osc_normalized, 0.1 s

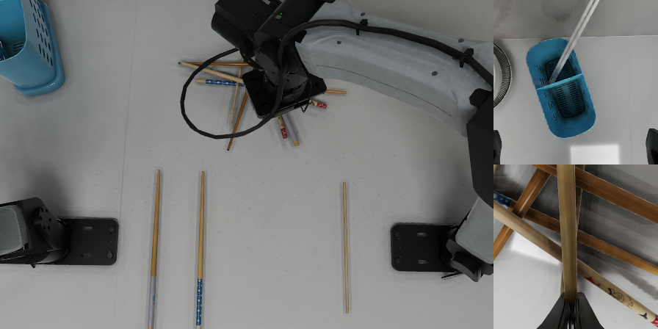R 218 -37 34, 0 0 -100, 39 -92 0, 7. L 278 352 294, 45 -2 -89, -2 -100 1, 98. Camera -2 6 712, 18 1 -98, 2 -100 -1

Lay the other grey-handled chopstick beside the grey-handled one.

[-0.014, 0.013, 0.048, 0.003, -0.001, -0.007, 0.94, 0.000, 0.000, 0.000, 0.000, 0.000, 0.000, -1.00]
